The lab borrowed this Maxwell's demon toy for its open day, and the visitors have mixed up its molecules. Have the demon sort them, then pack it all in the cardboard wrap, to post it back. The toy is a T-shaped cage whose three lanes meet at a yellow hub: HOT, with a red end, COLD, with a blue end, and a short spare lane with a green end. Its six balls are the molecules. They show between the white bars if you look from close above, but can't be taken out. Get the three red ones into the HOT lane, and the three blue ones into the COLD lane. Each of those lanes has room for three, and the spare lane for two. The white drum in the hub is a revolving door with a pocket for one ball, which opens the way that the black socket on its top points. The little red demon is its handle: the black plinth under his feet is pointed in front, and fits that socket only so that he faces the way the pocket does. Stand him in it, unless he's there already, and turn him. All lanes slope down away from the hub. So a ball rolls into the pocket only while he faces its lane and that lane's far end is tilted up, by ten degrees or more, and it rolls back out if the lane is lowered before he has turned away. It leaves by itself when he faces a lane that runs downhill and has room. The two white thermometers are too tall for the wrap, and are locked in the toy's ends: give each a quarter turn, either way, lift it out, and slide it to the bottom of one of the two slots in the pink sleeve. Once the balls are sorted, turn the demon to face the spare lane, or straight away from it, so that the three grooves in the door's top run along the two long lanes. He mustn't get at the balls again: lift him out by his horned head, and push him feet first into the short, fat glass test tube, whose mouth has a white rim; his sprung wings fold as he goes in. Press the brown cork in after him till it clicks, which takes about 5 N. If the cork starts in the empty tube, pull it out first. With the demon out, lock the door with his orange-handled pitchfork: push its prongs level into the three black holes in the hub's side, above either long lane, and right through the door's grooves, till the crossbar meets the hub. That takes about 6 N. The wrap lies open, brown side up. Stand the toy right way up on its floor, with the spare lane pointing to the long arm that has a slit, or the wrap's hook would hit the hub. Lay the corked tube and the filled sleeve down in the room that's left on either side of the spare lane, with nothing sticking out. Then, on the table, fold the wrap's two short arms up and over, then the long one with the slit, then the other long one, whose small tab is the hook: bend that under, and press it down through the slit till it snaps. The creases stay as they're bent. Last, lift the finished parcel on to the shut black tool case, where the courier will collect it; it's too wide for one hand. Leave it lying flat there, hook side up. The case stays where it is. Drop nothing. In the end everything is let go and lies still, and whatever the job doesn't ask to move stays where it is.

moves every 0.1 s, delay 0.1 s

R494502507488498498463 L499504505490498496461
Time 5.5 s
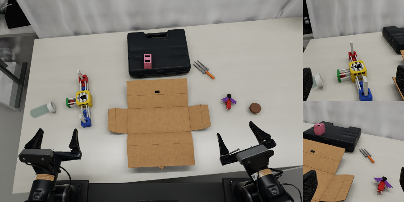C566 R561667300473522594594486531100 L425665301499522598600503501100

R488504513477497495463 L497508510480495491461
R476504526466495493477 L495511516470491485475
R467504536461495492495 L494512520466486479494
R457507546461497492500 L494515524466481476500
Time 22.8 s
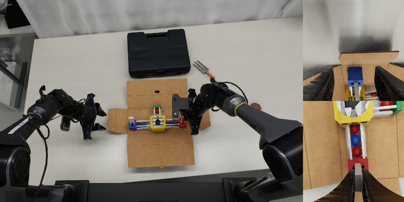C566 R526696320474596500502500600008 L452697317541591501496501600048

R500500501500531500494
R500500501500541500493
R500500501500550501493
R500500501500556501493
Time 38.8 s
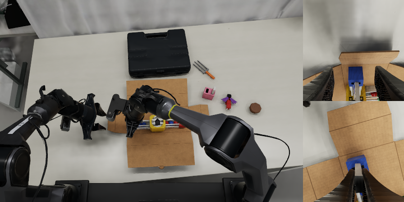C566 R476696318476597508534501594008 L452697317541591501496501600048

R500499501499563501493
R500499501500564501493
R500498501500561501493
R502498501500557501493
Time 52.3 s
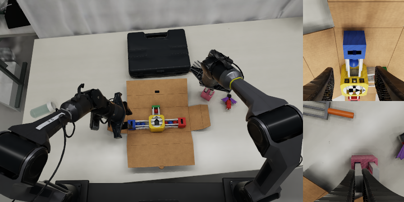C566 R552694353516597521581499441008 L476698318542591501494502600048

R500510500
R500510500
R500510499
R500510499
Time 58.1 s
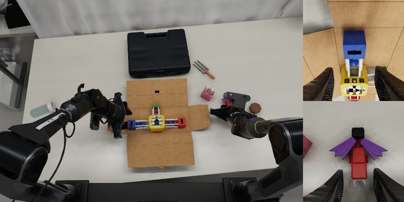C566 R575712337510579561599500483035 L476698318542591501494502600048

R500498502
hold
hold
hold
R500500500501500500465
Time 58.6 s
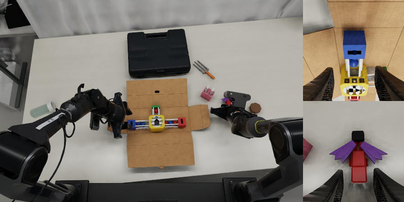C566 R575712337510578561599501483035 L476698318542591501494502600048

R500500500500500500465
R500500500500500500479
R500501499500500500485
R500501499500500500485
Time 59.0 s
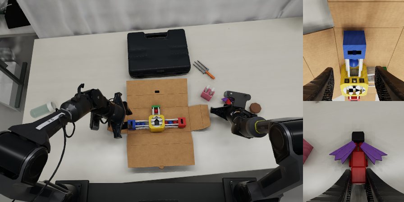C566 R575711337510578562599501483017 L476698318542591501494502600048

R500500499500500500485
R500486499
R500473499499500498490
R492460497501490496490
R484454496503480495490
R474452494505467490490
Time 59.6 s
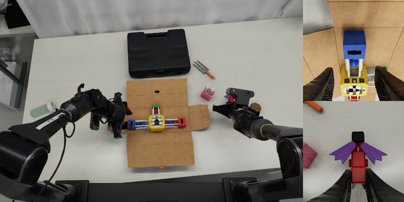C566 R574700337508576565599498490016 L476698318542591501494502600048

R468452492506460485490
R467456490506457479490
R467461490505457476490
R465468490504458474490
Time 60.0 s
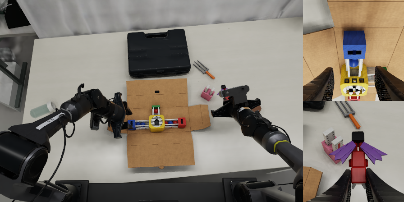C566 R564685335491571570592479532016 L476698318542591501494502600048

R464474490503458473490
R464483490501459471490
R464488490500460470490
R464494489500461470490
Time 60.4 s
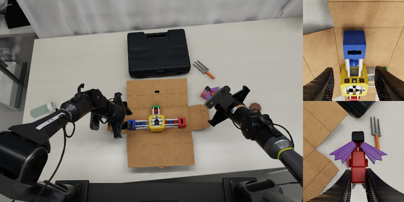C566 R552679332481573565558455568016 L476698318542591501494502600048

R464499489499462469490
R464505489499463468490
R465509489499463468490
R466511489500464468490
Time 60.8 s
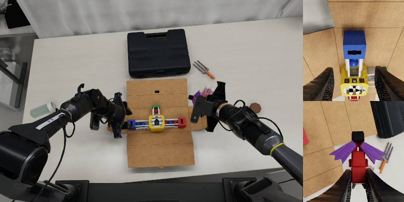C566 R540679329480580557507443582017 L476698318542591501494502600048

R466511489501464467490
R467510490503465466490
R468510491505466466490
R468508491507466466490
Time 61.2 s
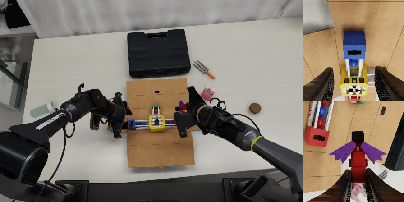C566 R527683325486584552454447572017 L476698318542591501494502600048

R468507492509467466490
R468505492511467465490
R468503493513468466490
R468499494516469466490
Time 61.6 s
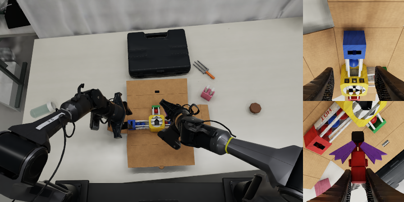C566 R515685322493581558416464540017 L476698318542591501494502600048

R468496494519469467490
R470495495519473470490
R473495496519477474490
R483500499514485482490
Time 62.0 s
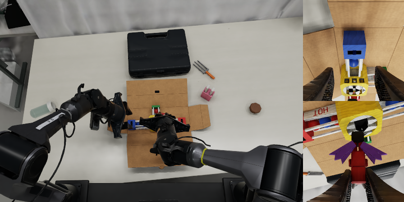C566 R503685318495571571401489503017 L476698318542591501494502600048

R492506501509492488490
R499504503505497493490
R502501503504500496490
R504498502503501498490
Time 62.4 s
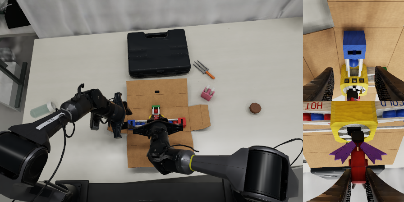C566 R500687318494567574400498494017 L476698318542591501494502600048

R504498502503502498490
R505498502502502498490
R505498502502502498490
R504498502
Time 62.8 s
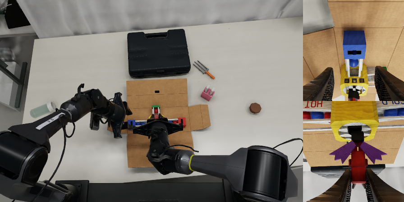C566 R501687319495566575400499495017 L476698318542591501494502600048

R502499501
hold
hold
hold
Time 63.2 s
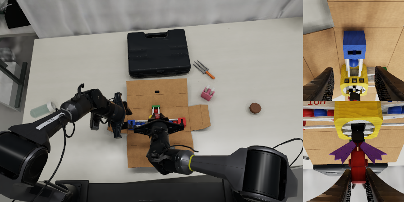C566 R501687319496565576400500495017 L476698318542591501494502600048

hold
R500502500
R499503499
R499504499500500499490
R499505499
R500506500
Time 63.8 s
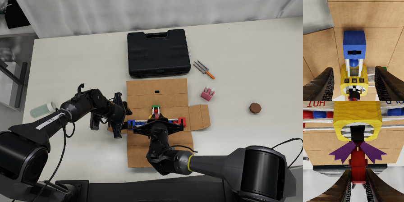C566 R501688319497565576400501495017 L476698318542591501494502600048

R500506500
R500506500
R500507500
R500508499
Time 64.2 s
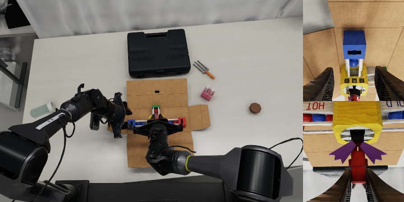C566 R501689319497565576400501496017 L476698318542591501494502600048

R501509499
R501507499
R500505499
R500503498
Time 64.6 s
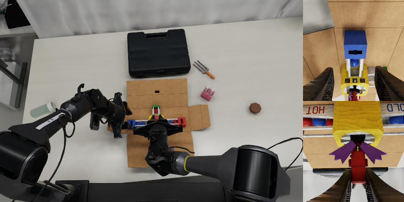C566 R501691319497564577400501496017 L476698318542591501494502600048

R500503498
R500503499
R500503499
R500503499
R500503499
R500502499
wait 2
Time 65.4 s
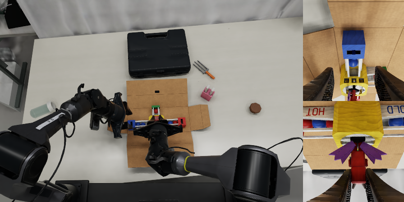C566 R501691319497565576400501495017 L476698318542591501494502600048

hold
R500500500499501500519
R500500500499501500519
R500500500500501500514
hold
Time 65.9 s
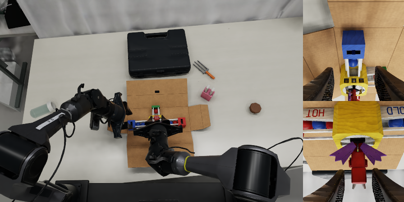C566 R501692318497565576400501495034 L476698318542591501494502600048

hold
hold
hold
R500492494499502501500 L501511500
R501487486498504502500 L503522500
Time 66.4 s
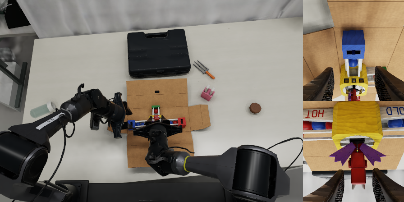C566 R501692318497566575400500496034 L476698319542591501493502600048

R502486488494513508500 L503528500
R502486493491521514500 L502528497
R502488499487530519509 L501525496
R504491503484535522509 L500522496
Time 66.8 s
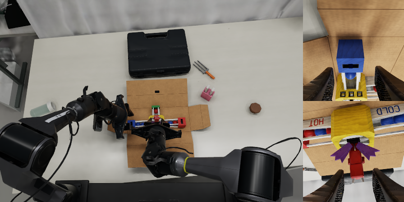C566 R500689315503572569402489515038 L477706319542591501493502600048

R505492504482538523505 L500520496
R505494503480538523500 L500520496
R504495502479538523500 L500514496
R503497502478537523500 L499509496
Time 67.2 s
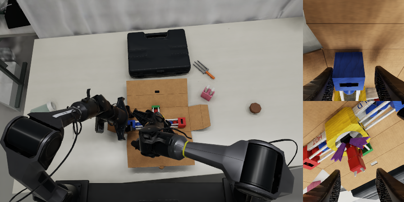C566 R501686317508587549423474558042 L477712320542591502492501600048

R502497501477537523500 L499504496
R502498501477537522500 L499503495
R501497501476537522500 L499503495
R500497501475536521500 L499503495
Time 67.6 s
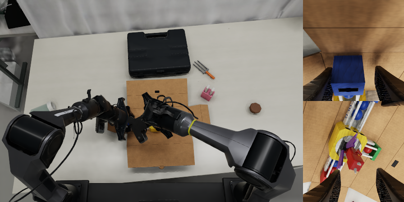C566 R501685319500597524460478589042 L477712320542591502493501600048

R499497501477531519500 L499503496
R498497500479526517500 L500502497
R498498499487516510500
R498498499493508505500
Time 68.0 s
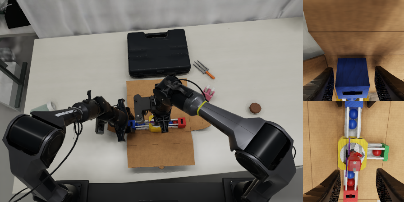C566 R502684320486599503493496600042 L477713319542591502493501600048

R499499499498503502500
R499499498
hold
hold
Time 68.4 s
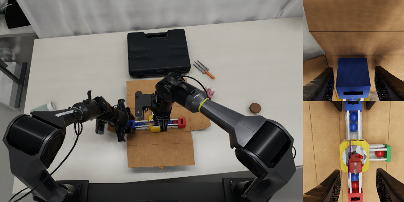C566 R501684319486599502494498600042 L477713319542591502493501600048

L500500500500500500460
L500500500500500500460
L500500500500500500467
L500500501500500500470
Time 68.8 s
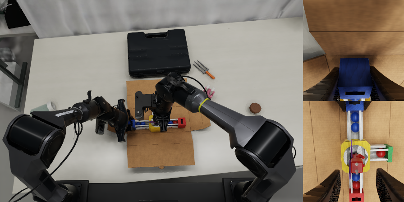C566 R501684319486599501495498600042 L477713319542591502493502600032

L500500500500500500470
L500500500500500500470
R498504501499499498500 L500492500500500498490
R495510500498498496500 L500484500500500496490
R495513501498498496500 L500485500500500496490
R496516501499499497500 L502487500501500497490
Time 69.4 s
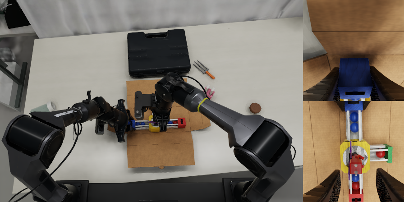C566 R501686319487599500495500600042 L477711318543590501493502600032

R498512501 L502490501
R498508501 L502492501
R499506501 L502492502
R499505501 L502492502
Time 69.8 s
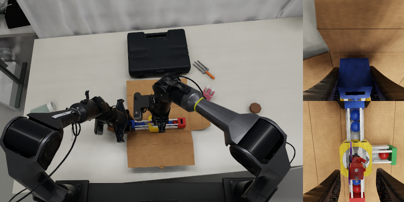C566 R501687319488599499495501600042 L477711318543590501493502600032

R499505502 L502493502
R499505502 L502495501
R499504502 L501497500
R499503502
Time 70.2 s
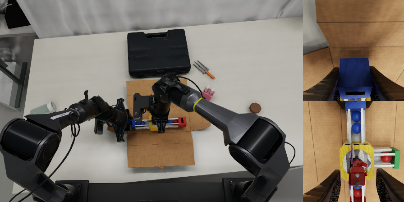C566 R500688319488599498495501600042 L477709318544590502494501600032

hold
hold
hold
hold
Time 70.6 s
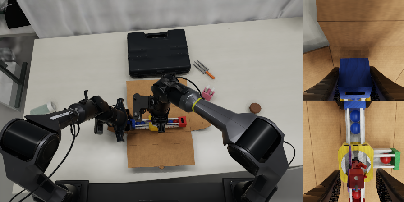C566 R500689319489599499494500600042 L477709318544590502493501600032

R500499500500500500460
R500499500500500500460
R500499500500500500473
R500500500500500500484
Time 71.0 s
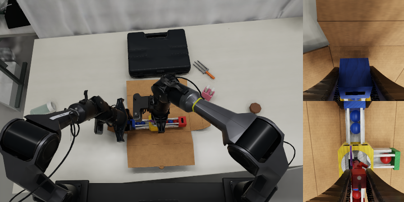C566 R500689319489599499494500600017 L477709318544590502493501600032

R500499500500500500484
R500499500500500500484
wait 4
R503500497501516499490 L505502500501501498490
R507500495502532498490 L509503500502501496490
R510498493505548497490 L514503499504501494490
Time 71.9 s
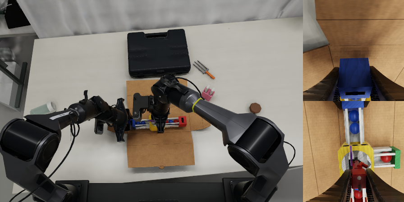C566 R501689319491600502508499600017 L479709318546589503494500600031

R511497491507557497490 L516504499505500494490
R513496491509561497490 L518503499506500493490
R513495492510562498490 L518502499506500493490
R513494492512562500490 L519502499505500493490
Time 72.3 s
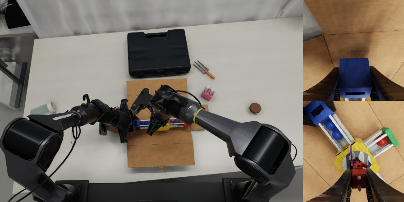C566 R505687317502599516566487574017 L484709318553584508495494600032

R514493491513562500490 L520501498505500493490
R514494491512557501490 L519501497504500493490
R512494492512553502490 L517501497504500494490
R508496493508534501490 L511502497502500496490
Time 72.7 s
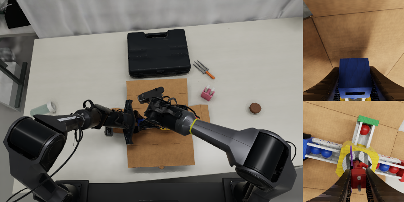C566 R509685316516595526596479516017 L489708319559579513495487599032

R504498495504518501490 L506502497
R500499496501505500490 L503503496
R499500497 L502504496
R499500497 L501504496
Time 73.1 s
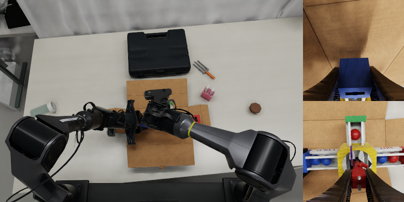C566 R510685316519594528598480501017 L491708319561578514496485599032

R499500497 L501504496
R499500497 L501503496
R499500498 L500503497
L500502498
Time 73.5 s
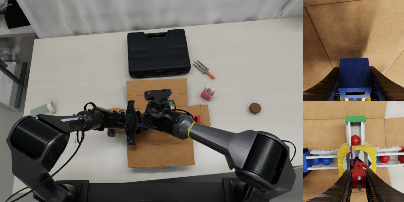C566 R510685315520594527598479501017 L491709318561578514496486599032

hold
hold
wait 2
R499501500497485499490 L500500499499500498490
R499501500493471497490 L500500499499501497490
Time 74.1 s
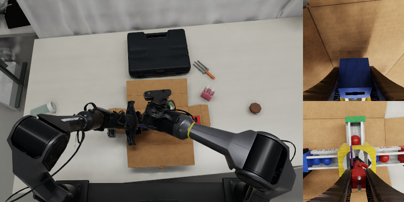C566 R510685315519594527598479503017 L491709318561578513495487599032

R498503502488455497490 L497500499497502500490
R497504504485446499490 L494499500495503503490
R496505505484442502490 L491499502493503505490
R496506505484440504490 L491498503493503507490
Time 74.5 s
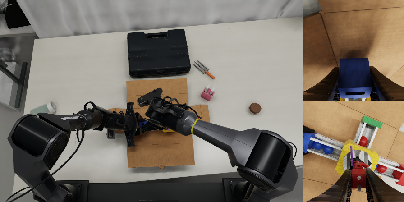C566 R509686315510598518581481556017 L489710316559580507496494600032

R496506505486440506490 L491498503493504507490
R496506505487440507490 L490498504493503508490
R495505505489444508490 L490497505494503507490
R496504506491448508490 L491497506495502507490
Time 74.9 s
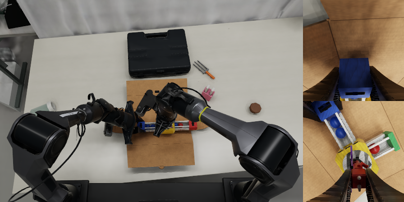C566 R508688316496600502531499595017 L487710316553585497499504600032

R498502503494466505490 L494497505498502504490
R499501501497482503490 L497497505
R500501501499495501490 L499498505
L500498505
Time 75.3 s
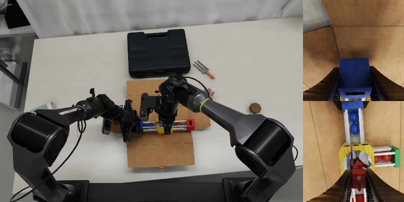C566 R507688317492600495503505600017 L485710316551586493499509600032

L500498505502502501490
L500498506502502500490
L500498505
L500498503
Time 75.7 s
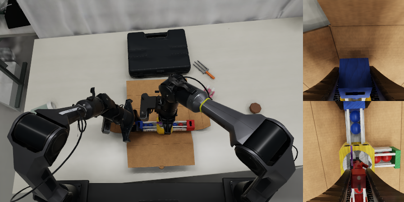C566 R507688317492600495502505600017 L485710316550586493500508600032

L500499503
L500499502
L500499502
hold
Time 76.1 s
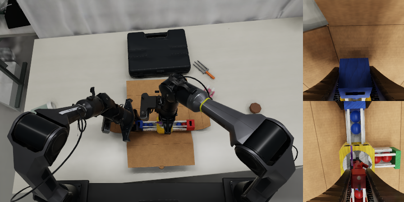C566 R507688317492600495502505600017 L485710317550586493500508600032

hold
R501500499501515499490
R501500499501530498490 L501500501501499500490
R502499498505547496490 L504501500504499497490
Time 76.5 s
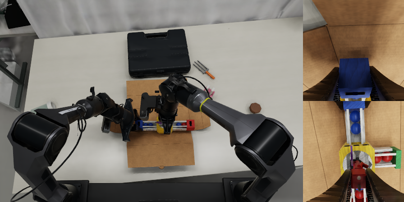C566 R507689317492600495514506599017 L485709317550586493501507600032

R504497497510554494490 L507501501507498495490
R505495496513558493490 L508501501509497493490
R506493496515559494490 L509499501509496492490
R506492497517559496490 L510498501509495492490
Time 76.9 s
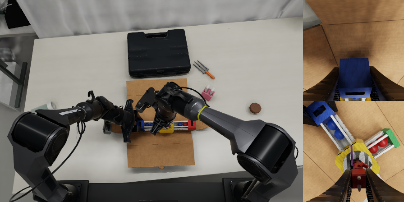C566 R508688316502599510569491572017 L487710317556583500500499600032

R507491496518559497490 L510496501509496492490
R507491496517555499490 L510496501509496493490
R506491496517550500490 L509496501508497494490
R504493498512532500490 L506496500505497496490
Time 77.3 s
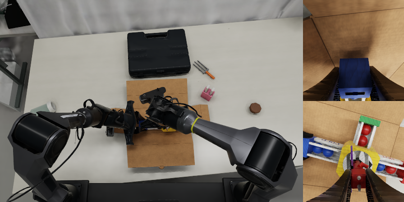C566 R510686315515596523597481516017 L490710318562578510498489599032

R501495499507517500490 L503497499502498498490
R499497500503505500490 L500499498
R499498500 L500499498
R499498500 L499499497
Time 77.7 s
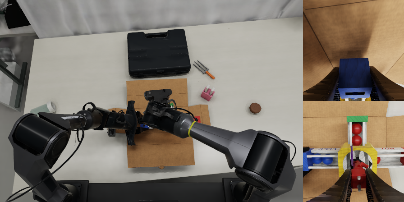C566 R510685315519595525598480502017 L491709318563576512497486599032

R499498500 L499500497
L500500498
hold
hold
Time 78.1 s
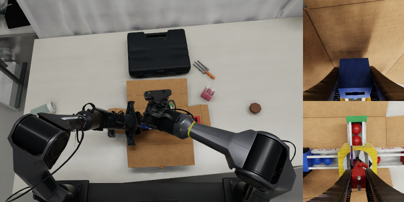C566 R510685315519595526598480501017 L491709318563576513496487599032

hold
hold
R499500500499489499490 L499500499
R499500500497479497490
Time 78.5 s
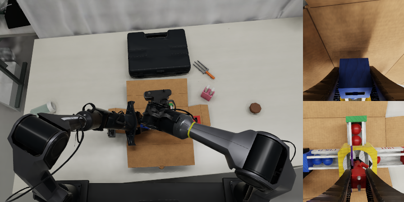C566 R510685315519595527598480502017 L491709318563576513496487599032

R497502500494463497490 L495501501500502503490
R497504500492453498490 L492501503500503506490
R495507500492448500490 L488501505501506508490
R493507500493447502490 L486501507503508510490
